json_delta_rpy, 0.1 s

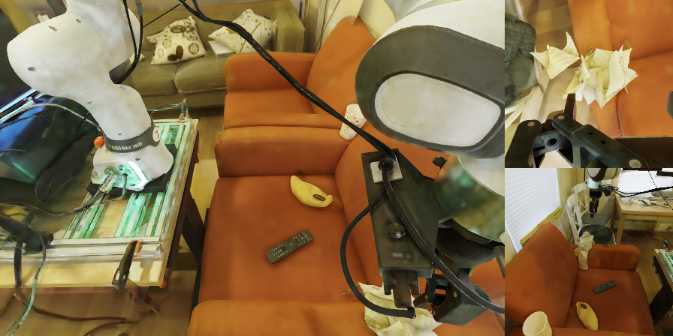R 531 -363 459, 0 1 -100, 17 98 1, 88. Camera 328 -497 827, -4 69 -72, 100 0 -6

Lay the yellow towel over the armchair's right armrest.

{}
